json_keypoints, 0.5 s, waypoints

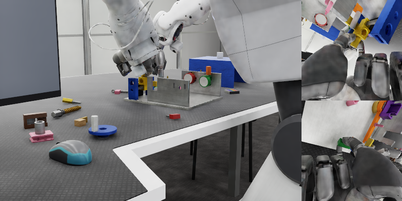R 495 -68 41, -43 0 -90, -90 1 43, 11, tips -47 -87 192, -47 -107 193, -28 -79 94, -8 -80 88, 11 -86 81. L 486 12 86, 11 -62 -78, 99 12 4, 12, tips -45 88 187, -46 111 189, -26 85 90, -5 87 85, 13 92 75. Camera -397 926 251, 67 -72 -20, -73 -68 0
{"right": {"points": [546.3, -67.9, 148.9, 508.8, -68.6, 33.9, 480.5, -68.3, 47.3], "thumb": [-46.8, -87.1, 191.9], "index": [-46.7, -107.4, 193.4], "middle": [-28.1, -78.8, 94.3], "ring": [-7.5, -80.3, 88.3], "little": [11.3, -86.3, 80.9]}, "left": {"points": [473.5, 86.0, 179.5, 502.3, 13.6, 86.9, 470.4, 9.9, 85.4], "thumb": [-45.3, 88.3, 186.7], "index": [-45.7, 111.4, 189.1], "middle": [-26.5, 84.6, 90.3], "ring": [-5.0, 87.1, 84.7], "little": [12.7, 92.3, 75.1]}}

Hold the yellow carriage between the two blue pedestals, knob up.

{"right": {"points": [545.4, -63.3, 149.8, 503.7, -61.3, 36.8, 484.5, -61.3, 45.8], "thumb": [-47.9, -85.5, 192.7], "index": [-46.2, -106.0, 192.9], "middle": [-28.1, -78.7, 94.4]}, "left": {"points": [471.9, 86.5, 179.4, 495.8, 13.6, 86.5, 476.0, 11.2, 85.5], "thumb": [-45.3, 88.0, 186.9], "index": [-45.6, 111.2, 189.0]}}
